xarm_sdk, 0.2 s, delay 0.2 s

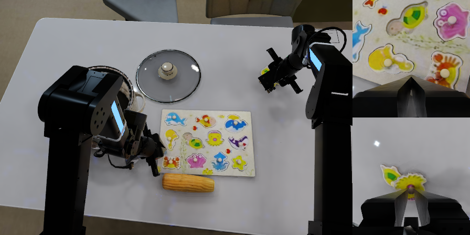R 562 -293 23, 20 22 -95, -82 -49 -29, 11. L 315 83 20, 22 -46 -86, -96 -25 -11, 0. Camera -1 0 850, 46 5 -89, -1 -100 -6
right.set_servo_cartesian([562.2, -293.3, 22.7, -163.0, 4.8, -57.7])
right.set_gripper_position(109)
left.set_servo_cartesian([315.1, 83.3, 19.8, -172.4, -29.9, -79.5])
left.set_gripper_position(0)

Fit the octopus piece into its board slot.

right.set_servo_cartesian([562.2, -294.5, 59.3, -162.9, 4.8, -58.2])
right.set_gripper_position(0)
left.set_servo_cartesian([303.4, 94.5, 9.8, -174.4, -25.9, -77.4])
